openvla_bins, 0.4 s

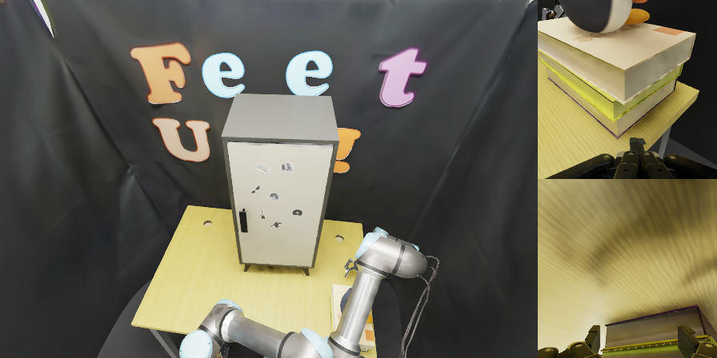R 448 553 1529, -51 86 -2, 76 44 -48, 80. L 268 791 1274, 66 9 75, 59 55 -59, 0. Camera 1500, -1 -73 -68

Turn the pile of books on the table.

134 146 119 127 129 127 24 143 128 140 128 127 127 0
